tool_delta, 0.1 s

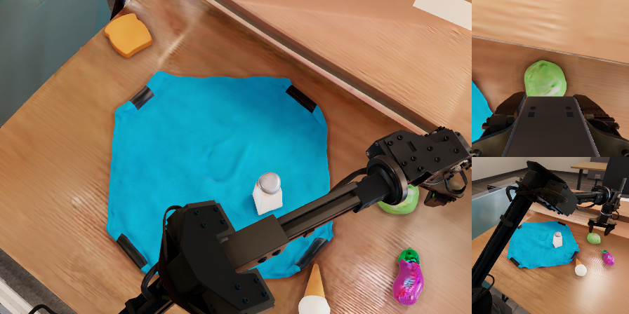R 217 690 243, 7 99 11, 89 -1 -46, 54. Camera 754, 0 93 38, 100 0 0

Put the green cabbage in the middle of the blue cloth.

R506493507500500501501
